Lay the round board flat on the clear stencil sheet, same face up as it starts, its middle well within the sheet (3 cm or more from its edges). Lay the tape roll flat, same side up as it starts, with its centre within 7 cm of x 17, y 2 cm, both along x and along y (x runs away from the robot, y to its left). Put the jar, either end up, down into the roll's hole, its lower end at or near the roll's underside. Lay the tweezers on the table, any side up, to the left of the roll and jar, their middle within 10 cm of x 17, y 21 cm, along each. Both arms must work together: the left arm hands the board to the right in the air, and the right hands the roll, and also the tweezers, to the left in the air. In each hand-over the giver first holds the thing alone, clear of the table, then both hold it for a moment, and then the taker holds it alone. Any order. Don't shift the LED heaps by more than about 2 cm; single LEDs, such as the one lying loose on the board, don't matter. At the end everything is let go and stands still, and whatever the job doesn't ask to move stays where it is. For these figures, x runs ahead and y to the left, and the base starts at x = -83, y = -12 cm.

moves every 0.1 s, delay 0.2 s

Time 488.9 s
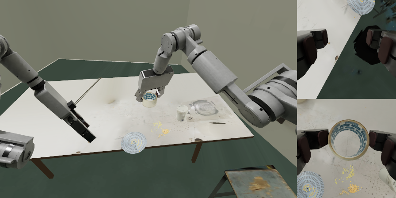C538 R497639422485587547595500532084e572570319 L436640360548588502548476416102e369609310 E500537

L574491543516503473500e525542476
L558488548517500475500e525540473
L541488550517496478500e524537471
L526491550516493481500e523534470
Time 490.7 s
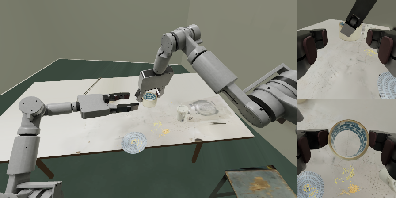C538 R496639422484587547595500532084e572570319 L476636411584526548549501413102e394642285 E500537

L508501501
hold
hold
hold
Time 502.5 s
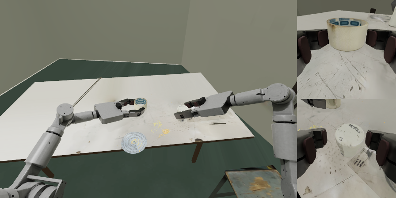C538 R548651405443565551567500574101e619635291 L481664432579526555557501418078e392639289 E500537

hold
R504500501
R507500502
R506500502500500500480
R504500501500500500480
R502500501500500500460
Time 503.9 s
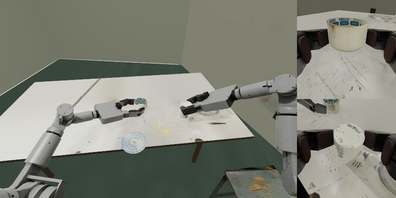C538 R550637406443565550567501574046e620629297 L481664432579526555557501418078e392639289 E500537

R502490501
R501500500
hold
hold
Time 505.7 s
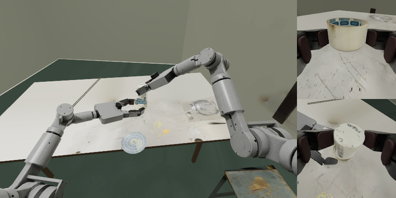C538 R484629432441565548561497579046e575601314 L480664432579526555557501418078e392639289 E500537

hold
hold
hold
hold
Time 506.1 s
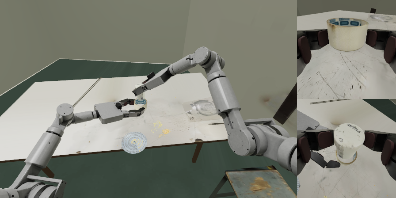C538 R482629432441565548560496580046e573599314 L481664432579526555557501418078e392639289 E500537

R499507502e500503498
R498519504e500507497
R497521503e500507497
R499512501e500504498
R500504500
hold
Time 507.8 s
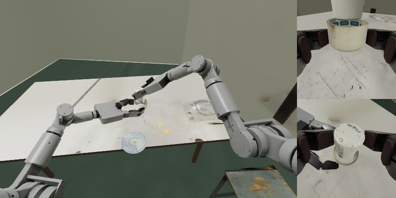C538 R481638434441565548560496580046e575601314 L481664432579526555557501418078e392639289 E500537

R500507500
R500507500e508502501
R500508500e510502502
R501509500
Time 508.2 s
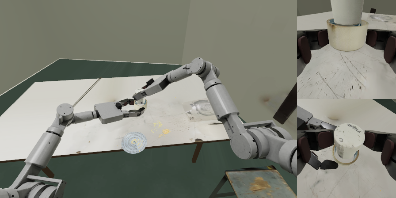C538 R481640435441565548560496580046e576602313 L481664432579526555557501418078e392639289 E500537

R500506500
R500505500
R500506500
R500506499
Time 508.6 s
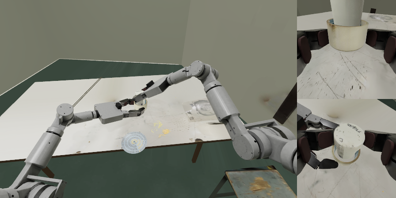C538 R481644435441565548560496580046e578604313 L481664432579526555557501418078e392639289 E500537

R500505499e507501501
R500505500e508500502
R501505501
R500504500
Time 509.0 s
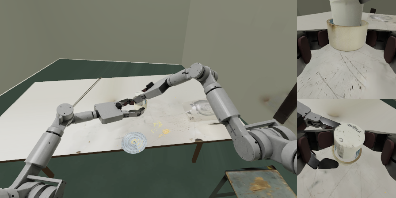C538 R481646434441565548560496580046e579604313 L481664432579526555557501418078e392639289 E500537

R500504500
R500504500
R500503499
R500503499
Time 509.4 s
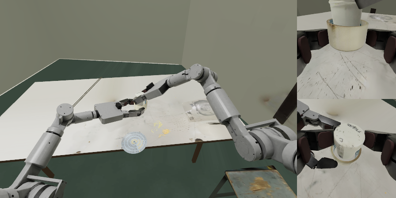C538 R481647435441565548560496580046e580605313 L481664432579526555557501418078e392639289 E500537

R500503500
R500502500e506498502
R500502500e507498502
R501502501
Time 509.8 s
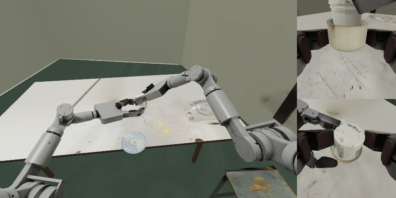C538 R481648434441565548560496580046e580605313 L481664432579526555557501418078e392639289 E500537

R500502500
R499502499
R500503500
R500502500
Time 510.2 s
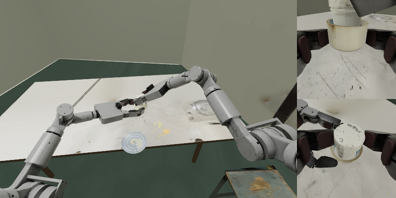C538 R481649434441565548560496580046e582605313 L481664432579526555557501418078e392639289 E500537

R500502500
R500503500
R500502500
hold
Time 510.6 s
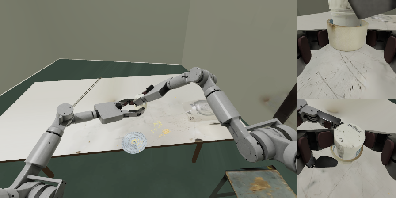C538 R481650434441565548560496580046e582606313 L481664432579526555557501418078e392639289 E500537

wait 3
R500501500
R500502499
R500502500
R500502500
R500502500
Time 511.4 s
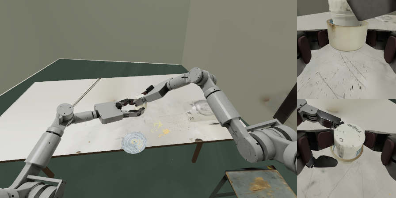C538 R481651434441565548560496580046e582606313 L481664432579526555557501418078e392639289 E500537

R500502500
R500502500
R500502500
hold
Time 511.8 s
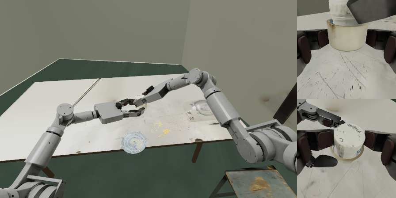C538 R481652434441565548560496580046e582606313 L481664432579526555557501418078e392639289 E500537

R500502500e505498502
R500503500e506498502
R501502500
R500502500
R500502500
R500501500
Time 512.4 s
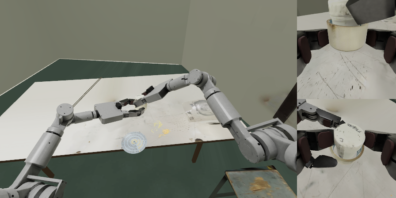C538 R481652435441565548560496580046e583606313 L481664432579526555557501418078e392639289 E500537

R500502500
R500500500
hold
hold
hold
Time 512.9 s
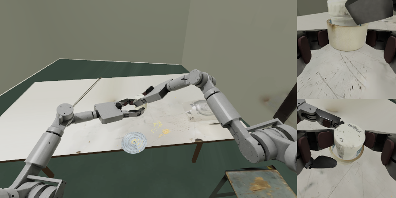C538 R481652435441564548560496580046e583606313 L481664432579526555557501418078e392639289 E500537

L500500500500500500532
L500500500500500500532
L500500500500500500518
hold
hold
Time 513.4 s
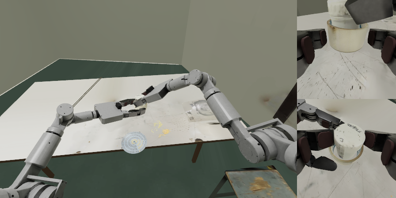C538 R481652435441564548560496580045e583606313 L481664432579526555557501418102e392639289 E500537

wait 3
L495497497e497502497
L482488490500499499500e490507489
L468479480e482513480
L460477470e477514474
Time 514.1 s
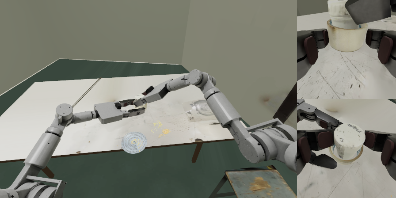C538 R481652435441564548560496580045e583606313 L479663431579525555557501418102e391640288 E500537

L460477465e476513473
L468482467e479510476
L480490478500501501500e486506485
L492496491e494501495
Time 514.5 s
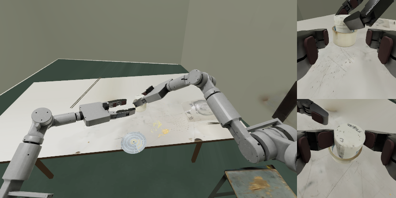C538 R481652435441564548560496580045e583606313 L464653418579525556557500418102e383645279 E500537

L498499499
hold
hold
hold
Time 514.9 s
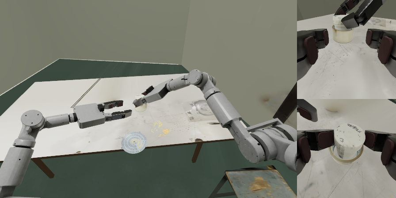C538 R481652435441564548560496580045e583607313 L461652414579526555557500418102e380646276 E500537

R500500500500500500540
R500501500500500500540
R510488493500500500540
R519475484500500500524
R524470483501500500514
R524471483
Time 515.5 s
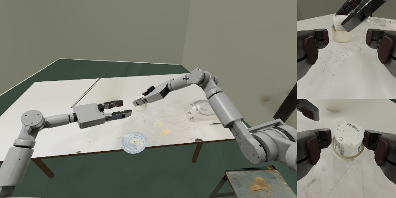C538 R483649432441565548560496580093e586608313 L461652414579526555557500418102e380646276 E500537

R524472483
R524471484
R515483491
R505495499
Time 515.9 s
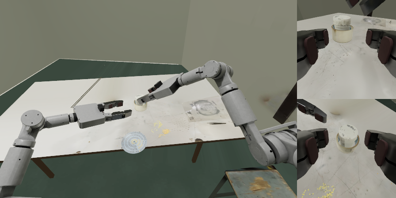C538 R493637425441564548560496580101e594610312 L461652414579526555557500418102e380646276 E500537

hold
hold
hold
hold
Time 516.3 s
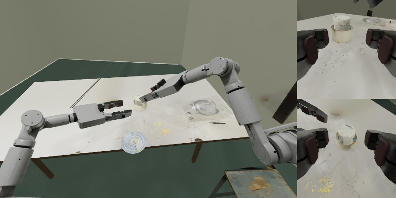C538 R496634423441564549560495580101e597610313 L461652414579526555557500418102e380646276 E500537

R505504500499500500500e501500500
R520513500497499500500e507504498
R541525499494499501500e514509496
R560536497492499503500e522515492
R573541493491498505500e528518489
R584540487492497507500e533519487
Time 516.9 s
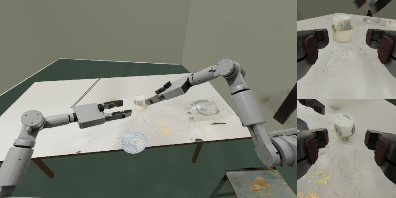C538 R507641423439566544559501581101e601613311 L461652414579526555557500418102e380646276 E500537

R591534482494497509500e537520484
R595526477497497510500e539519481
R596516474502497511500e541518478
R596505473506499511500e541516476
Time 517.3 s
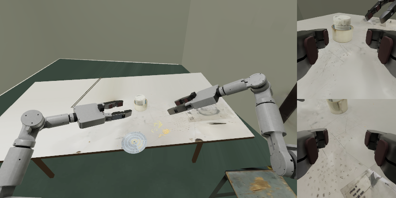C538 R547657414428561532551515584101e617622304 L461652414580526555557500418102e380646276 E500537

R593496472509500510500e539513476
R586489472512500509500e537508477
R576484474513501507500e533505479
R563483477512501505500e527503482
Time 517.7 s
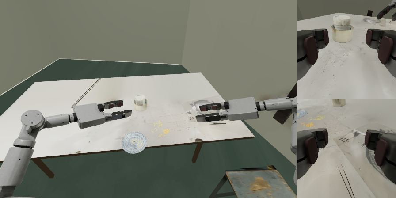C538 R580656403420547536547512588101e631627296 L461652414580526555557500418102e380646276 E500537

R547486482509501503500e520501487
R528491489505501501500e511501492
R511497496e504501496
R502499499
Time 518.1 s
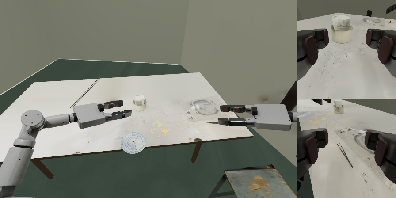C538 R604650395417536544547501588101e641628289 L461652414580526555557500418102e380646276 E500537

hold
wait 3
R494512502500499500500e498500501
R484537505500496500500e496497505
R480543503499495500500e497496506
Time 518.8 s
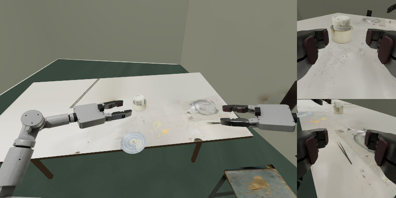C538 R605650394417535544547500588101e642628289 L461652414580526555557500418102e380646276 E500537

R488521500499497501500e499497504
R497504500
hold
hold
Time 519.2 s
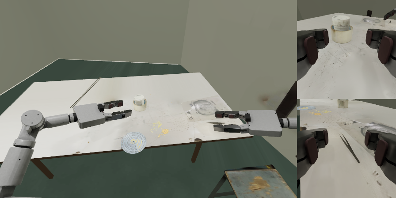C538 R599662394415535539542501591101e640628290 L461652414579526555557500418102e380646276 E500537

hold
R501500501500500500460
R502501501500500500460
R502501501500500500486
R501502501500500500480
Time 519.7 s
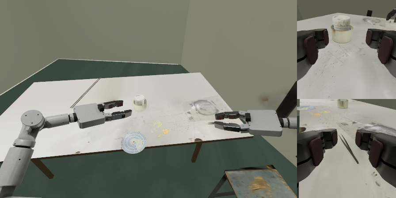C538 R599662395415535539542501591059e641627290 L461652414579526555557500418102e380646276 E500537

R501502501
R501501501
R502501501
R502502501
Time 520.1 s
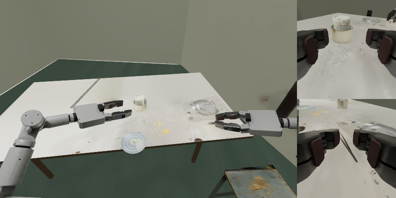C538 R600663395415534539542501591042e641626291 L461652414579526555557500418102e380646276 E500537

R501501501
R501501501
R502502501
R502502501
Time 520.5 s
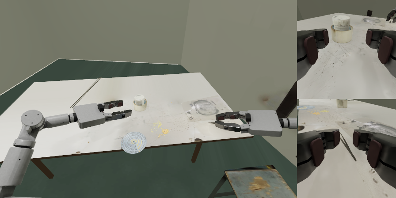C538 R600663395415534539542501591041e642626291 L461652414579526555557500418102e380646276 E500537

hold
R500501500
R500502500
R500502500
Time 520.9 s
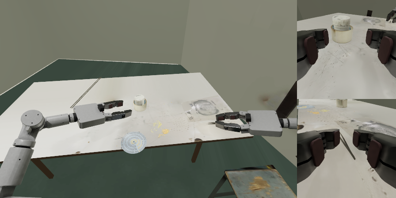C538 R601664396415534539542501591040e642625291 L461652414579526555557500418102e380646276 E500537

R500502500
R500502500
R500502500
R500502500
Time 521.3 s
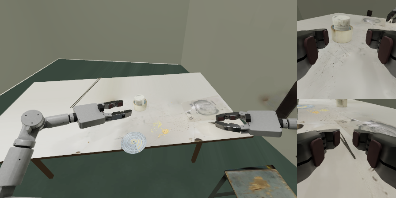C538 R601665396415534539542501591040e642625291 L461652414579526555557500418102e380646276 E500537

R500502500
R500502500
R500500500
hold
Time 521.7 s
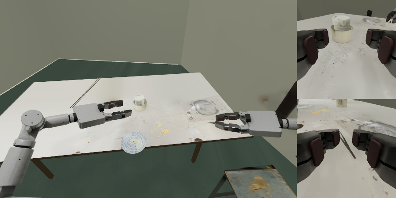C538 R601665396415534539542501591043e642625291 L461652414580526555557500418102e380646276 E500537

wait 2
R500499500
R500498500
R500499500500500500482
R500499500500500500482
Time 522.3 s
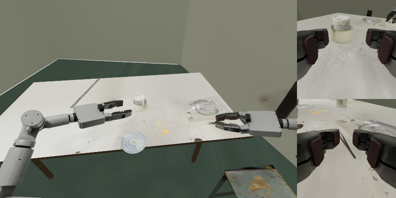C538 R601665396415534539542501591042e642625291 L461652414579526555557500418102e380646276 E500537

R500500500
R500502500
R500501500500500500492
R500500500500500500492
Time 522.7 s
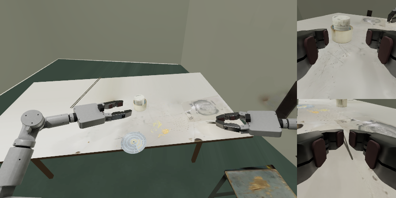C538 R601665396415534539542501591023e642625291 L461652414579526555557500418102e380646276 E500537

R500500500500500500505
hold
R500478500
R500456500
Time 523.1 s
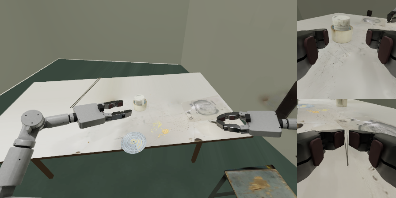C538 R601665396415534539542501591014e642625291 L461652414579526555557500418102e380646276 E500537

R500447501
R500448501
R501470501
R501491501
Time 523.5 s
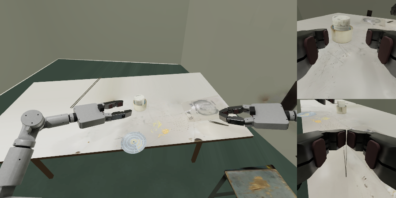C538 R601649396415535539542502591014e642624293 L461652414579526555557500418102e380646276 E500537

hold
hold
R501506499500500500524
R501512498500500500524
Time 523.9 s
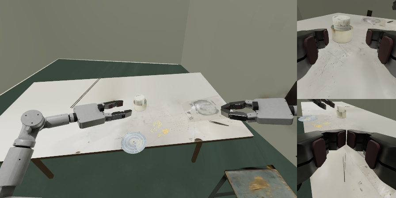C538 R601643396415535540542500591014e642622294 L461652414579526555557500418102e380646276 E500537

R502514498499500500507
R502514498
R502513498
R502513498
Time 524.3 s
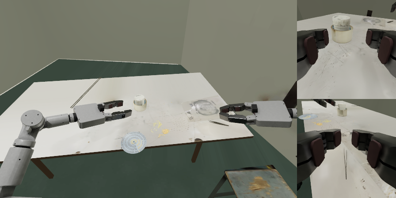C538 R601648395415535539542501591035e642623293 L461652414579526555557500418102e380646276 E500537

R501508498
R501507498
R501509499
R501509499
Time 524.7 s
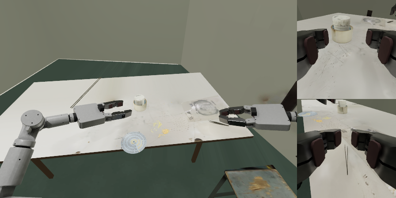C538 R602652394415535539542501591036e643624292 L461652414579526555557500418102e380646276 E500537

R501507498
R502507498
R502507499
R501506499
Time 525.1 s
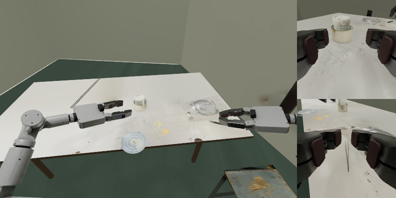C538 R602656394415535539542501591038e643625291 L461652414579526555557500418102e380646276 E500537

R500505499
R500505499
R501504499
R501503499
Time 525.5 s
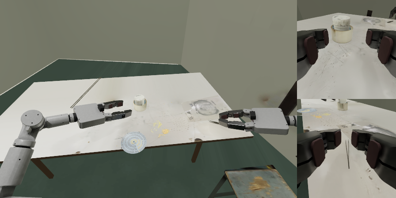C538 R603658393415535539542501591036e643625290 L461652414579526555557500418102e380646276 E500537

R501503500
R500503500
R500502500
R500502500
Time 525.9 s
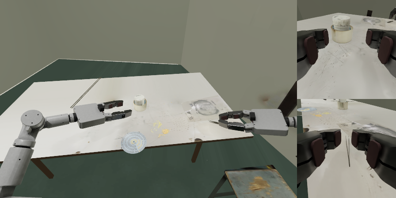C538 R603660393415535539542501591038e643625290 L461652414579526555557500418102e380646276 E500537

R500502500
R500502500
R500503500
R500502500
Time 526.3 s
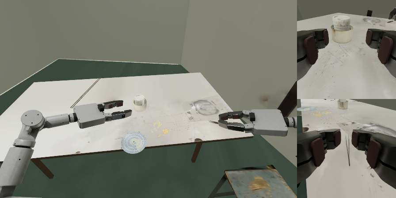C538 R603660393415535539542501591037e643625290 L461652414579526555557500418102e380646276 E500537

R500502500
R500502500
R500502500
R500503500
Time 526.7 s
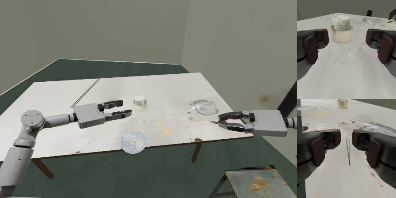C538 R603661393415535539542501591038e643625290 L461652414579526555557500418102e380646276 E500537

R500502500
R500501500
R500501500
hold
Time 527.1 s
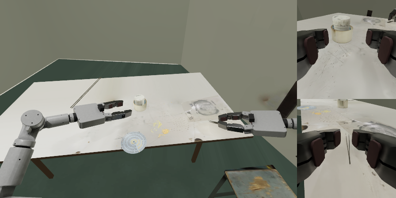C538 R603662393415535539542501591038e643625290 L461652414579526555557500418102e380646276 E500537

hold
hold
hold
hold
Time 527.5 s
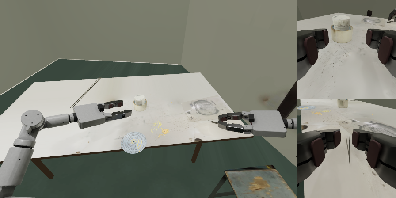C538 R603662393415535539542501591038e643625290 L461652414579526555557500418102e380646276 E500537

hold
hold
hold
hold
